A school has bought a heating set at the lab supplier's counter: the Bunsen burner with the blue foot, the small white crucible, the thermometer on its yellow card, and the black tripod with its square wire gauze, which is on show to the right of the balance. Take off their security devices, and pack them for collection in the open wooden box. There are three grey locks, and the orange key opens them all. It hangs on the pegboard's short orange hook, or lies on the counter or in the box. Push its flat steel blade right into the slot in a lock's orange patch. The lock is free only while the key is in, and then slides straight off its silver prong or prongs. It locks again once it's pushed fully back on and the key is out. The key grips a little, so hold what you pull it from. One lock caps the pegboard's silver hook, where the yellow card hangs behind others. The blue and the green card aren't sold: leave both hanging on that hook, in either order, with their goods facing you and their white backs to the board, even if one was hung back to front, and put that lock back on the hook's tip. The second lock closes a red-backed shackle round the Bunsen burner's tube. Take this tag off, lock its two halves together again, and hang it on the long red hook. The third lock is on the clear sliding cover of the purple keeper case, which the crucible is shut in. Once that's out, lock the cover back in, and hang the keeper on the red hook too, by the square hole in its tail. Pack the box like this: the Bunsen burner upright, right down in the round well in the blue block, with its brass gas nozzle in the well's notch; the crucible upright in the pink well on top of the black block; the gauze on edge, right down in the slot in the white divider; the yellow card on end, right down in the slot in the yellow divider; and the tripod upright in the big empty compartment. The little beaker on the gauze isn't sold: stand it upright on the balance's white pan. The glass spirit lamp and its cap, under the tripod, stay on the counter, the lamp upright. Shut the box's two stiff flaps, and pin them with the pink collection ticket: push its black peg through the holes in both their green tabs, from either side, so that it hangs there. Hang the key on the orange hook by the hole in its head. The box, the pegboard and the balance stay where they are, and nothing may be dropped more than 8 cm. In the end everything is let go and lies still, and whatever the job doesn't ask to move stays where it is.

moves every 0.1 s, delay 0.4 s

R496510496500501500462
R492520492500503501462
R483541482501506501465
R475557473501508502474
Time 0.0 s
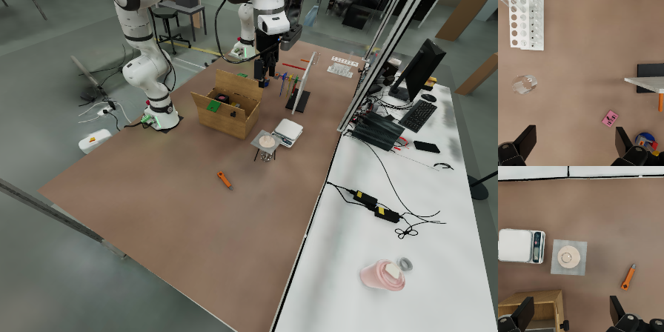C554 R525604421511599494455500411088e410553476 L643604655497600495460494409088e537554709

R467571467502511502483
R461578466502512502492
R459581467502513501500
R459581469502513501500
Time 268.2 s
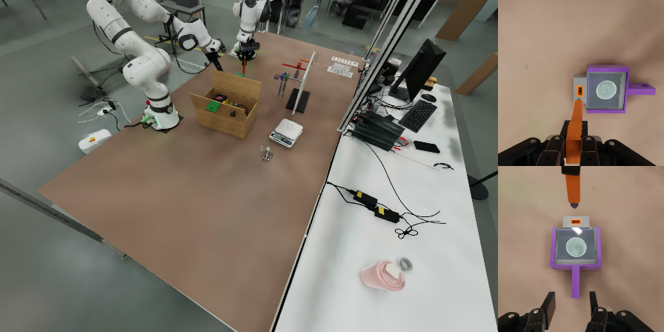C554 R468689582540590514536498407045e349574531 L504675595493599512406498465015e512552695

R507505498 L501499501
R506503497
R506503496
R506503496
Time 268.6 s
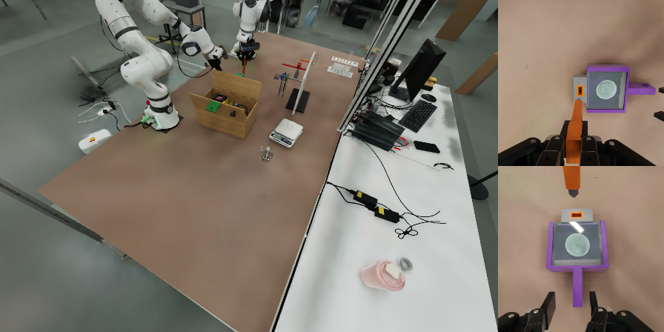C554 R470697584539591515535500406045e357575537 L504675596493599512406498465015e512552695

R506503496
R504502497
R503501499
hold
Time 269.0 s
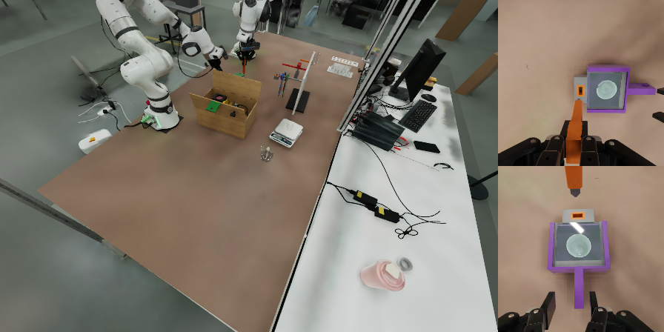C554 R470698584540591515535500406045e358575538 L504674595493599512406498465015e512552696

hold
hold
hold
hold
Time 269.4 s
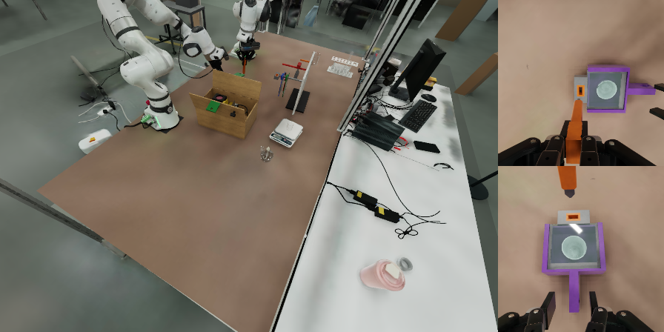C554 R472698583540591514535499406045e359575539 L504674595494599512406498465015e512552696

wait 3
R503509500
R506518501
R510527502
R515531503
R517527504
R518524503
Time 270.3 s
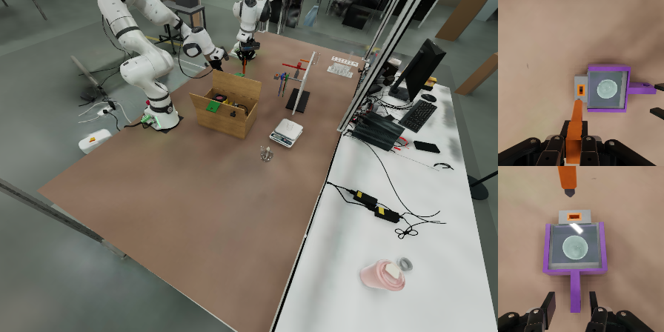C554 R471699583540591514535500406045e360575539 L504674596494599512406498465015e512552696

R516520503
R514519503
R511515503
R509511502
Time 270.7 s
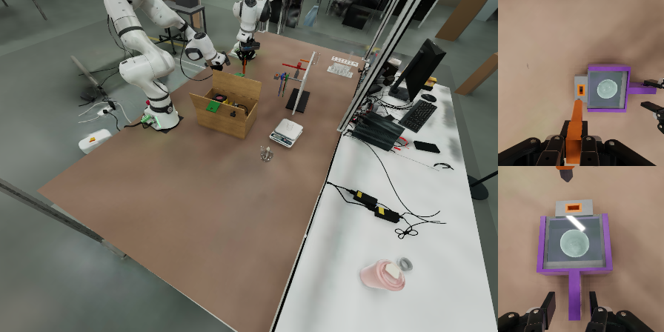C554 R473707584538591516535502406045e365578544 L504674596494599512406498465015e512552696

R507507501
R506505501
R505504500499499500460 L499507499
R504504500499500500460 L498514499499500500490
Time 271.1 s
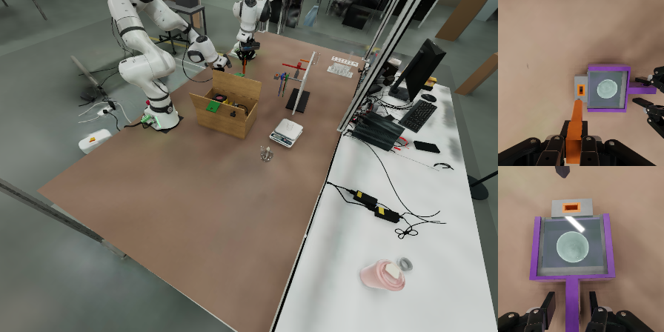C554 R475711585539591515535501406045e367581548 L504674596494599512406498465015e512552696

R504503499499500500460 L498522498
R503501500500500500467 L497528497499500499490
R501500500500500500476 L497528496
R500499500500500500485 L497527495
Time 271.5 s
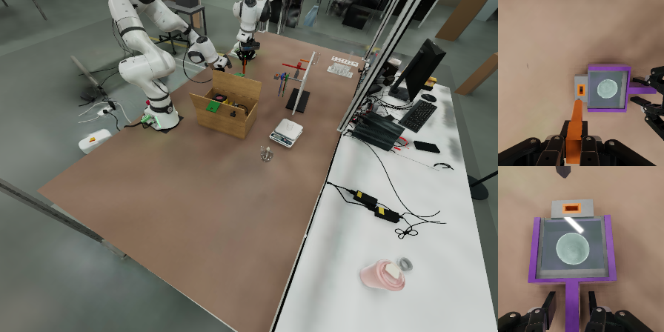C554 R476712585539591515535500406038e366583549 L504675596494599512406498465015e512552696

R500500500500500500485 L497519494
R500501500500500500485 L497512494
L497507494
L497505494
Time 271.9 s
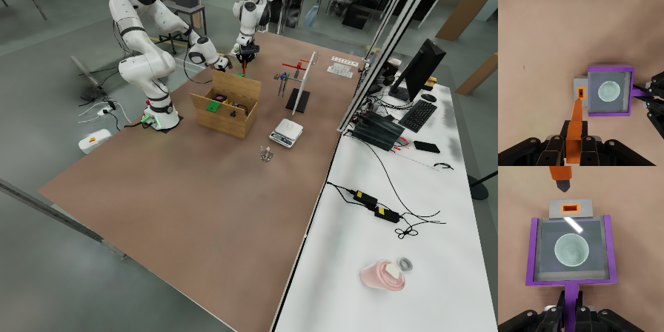C554 R477713585540591514535499406015e366585551 L504680597494599511406498466015e512553694

L497504494
L497504495
L498503496
L499502496
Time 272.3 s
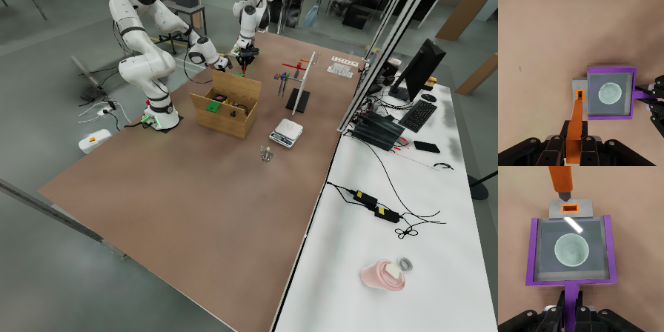C554 R477713585540591514535499406015e366585551 L504683597494599511406498466015e513553692

L500500496
L501499497
hold
hold
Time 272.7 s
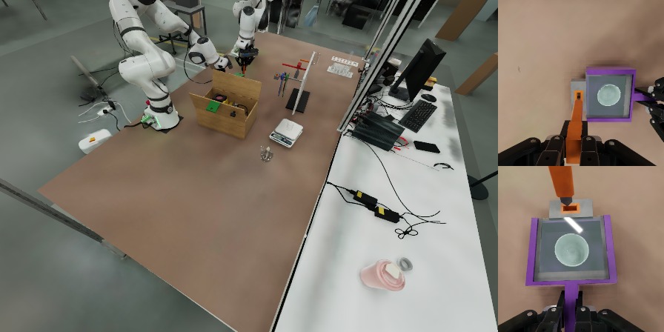C554 R477713585540591514535499406015e366585551 L503684596495599511406499466015e513554691

L501499502
L500500502
L500500503
L500500503
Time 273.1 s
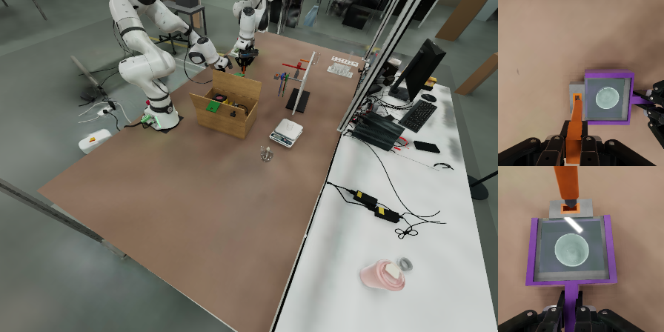C554 R477713585540591514535499406015e366585551 L503685595494599511406499465015e514554690

L500500503
L500500503
L501502503
L501504504
L501504504
L501503504
L501502503
L501502502
L501501502
L501501502
L501501502
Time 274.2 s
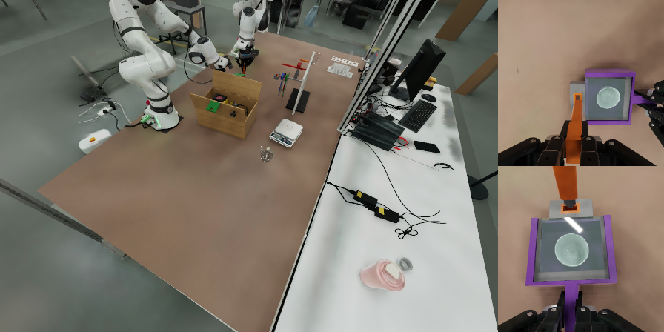C554 R477713585540591514535499406015e366585551 L503685595494599511406499465015e514554690

hold
hold
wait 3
L501501499
L501503498
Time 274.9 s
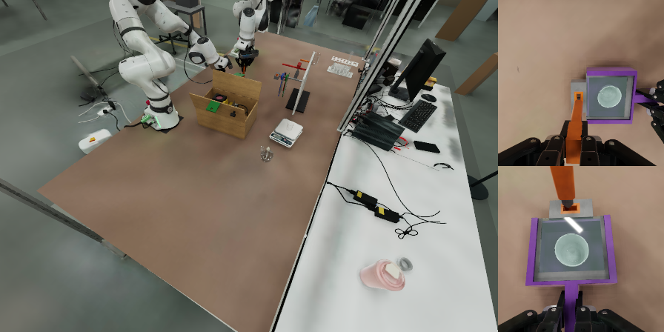C554 R477713585540591514535499406015e366585551 L503686596495599512406499465015e514554690

L501503499
L500503499
L499502499
L499502498
L499503498
L499503498
L499504499
L499505499
L499505499
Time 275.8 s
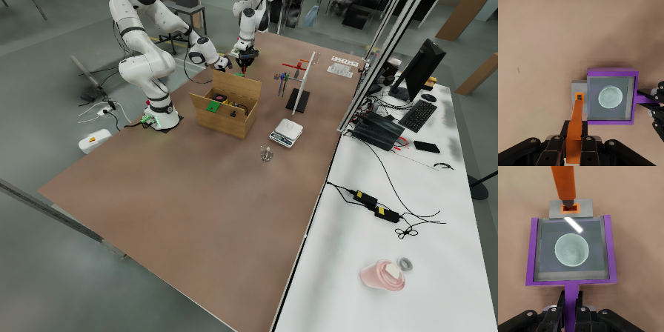C554 R477713585540591514535499406015e366585551 L504686596495599511406499465015e514554690

L499505499
L499507498
L499508498
L499509498
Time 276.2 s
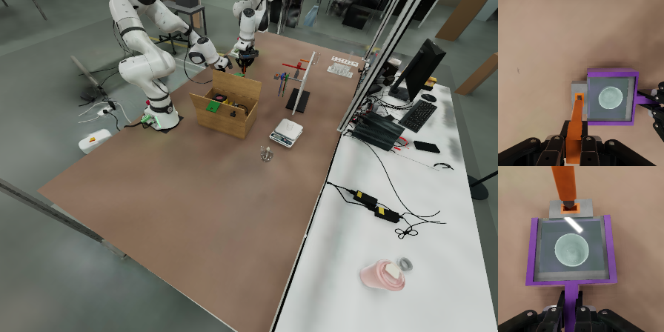C554 R477713585540591514535499406015e366585551 L504687596495599511406499465015e514554690

L499510498
L499508499
L499506499
L499503499
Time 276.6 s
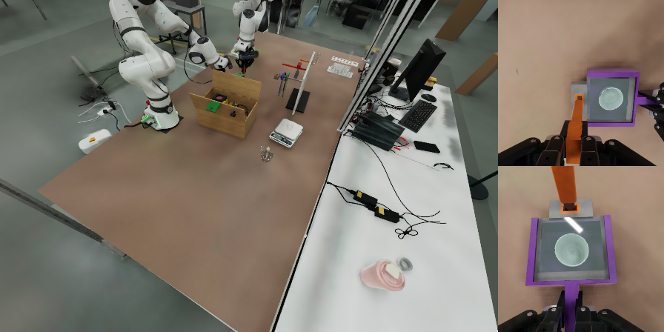C554 R477713585540591514535499406015e366585551 L504688596495599511406499466015e514554689

L499502499
L499502499
L499502499
L499502499
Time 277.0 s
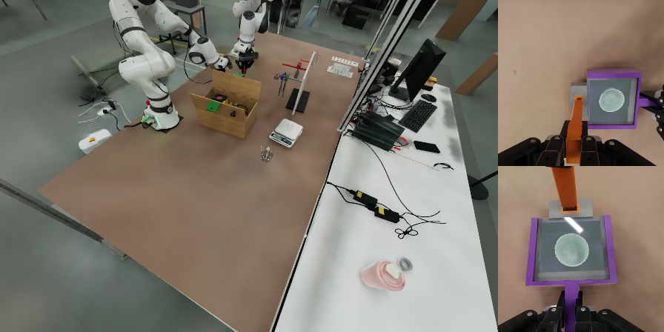C554 R477713585540591514535499406015e366585551 L504689596495599511406499466015e514555688

hold
hold
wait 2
L499504500500499500490
L500507500
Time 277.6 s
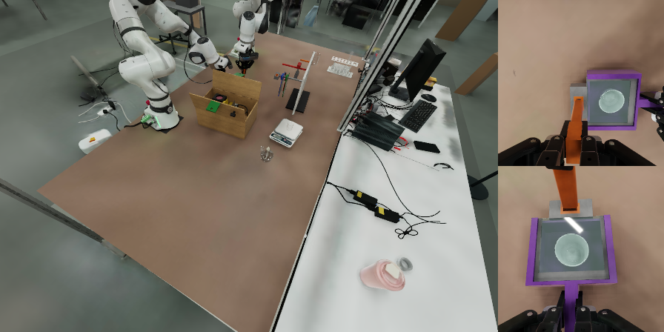C554 R477713585540591514535499406015e366585551 L504690596495599511406499466015e514555688

L500510500
L500512500500499500490
L500511500
L500508500
L500505500
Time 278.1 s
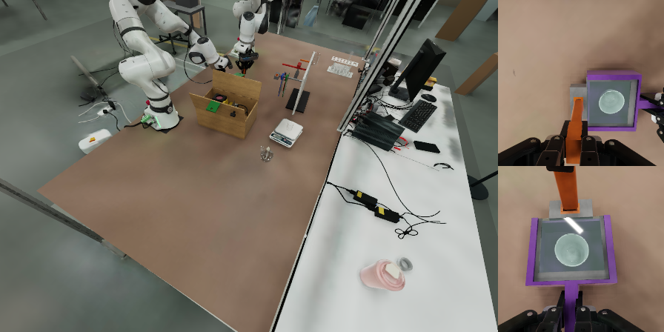C554 R477713585540591514535499406015e366585551 L504690595495599511406499465015e515555688

L500504500
L500504500
L500504500
L500504500
